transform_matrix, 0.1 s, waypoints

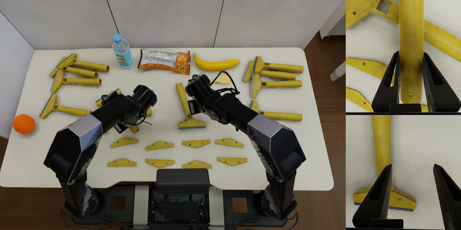R 351 -76 68, 48 14 -86, 27 -96 -1, 51. L 285 187 52, 24 23 -94, 65 -76 -2, 27. Camera -3 2 857, 36 2 -93, 1 -100 -2
right matrix: 0.832 0.271 0.484 0.351 0.231 -0.963 0.141 -0.076 0.504 -0.005 -0.864 0.068; gripper: 0.051
left matrix: 0.719 0.651 0.242 0.285 0.610 -0.759 0.229 0.187 0.333 -0.017 -0.943 0.052; gripper: 0.027

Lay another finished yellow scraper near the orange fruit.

right matrix: 0.831 0.280 0.481 0.356 0.241 -0.960 0.142 -0.032 0.502 -0.002 -0.865 0.061; gripper: 0.052
left matrix: 0.507 0.842 0.184 0.255 0.793 -0.540 0.284 0.282 0.338 0.002 -0.941 0.058; gripper: 0.010
